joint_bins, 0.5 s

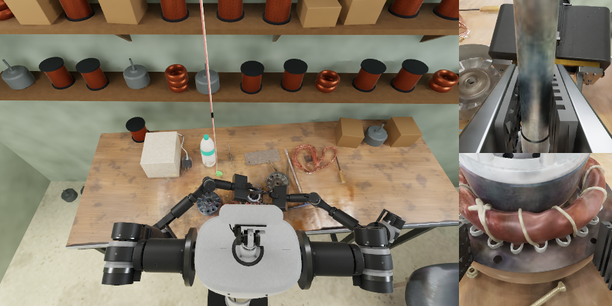R joints -69 52 34 -90 108 36 -82, 422 -127 63, 17 89 -43, 98 -18 1, 66. L joints -101 -93 139 -98 -55 53 51, 424 -85 153, -1 -94 -33, -100 2 -3, 12. Camera -178 43 1380, 57 2 -82, 2 -100 -1

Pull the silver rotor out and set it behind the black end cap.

131 127 126 128 130 128 129 209 133 130 112 129 88 123 158 0
